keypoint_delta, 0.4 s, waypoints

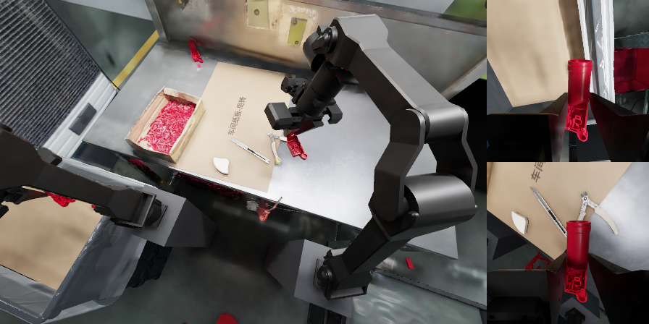R 125 432 275, -25 96 -10, 92 26 29, 24. L -548 528 148, 2 100 -2, 51 1 86, 23. Camera 737, 0 91 40, 100 0 0

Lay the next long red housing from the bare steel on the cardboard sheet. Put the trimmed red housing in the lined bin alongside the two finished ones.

R500500500513504504487496496 L493519428488499497511500514
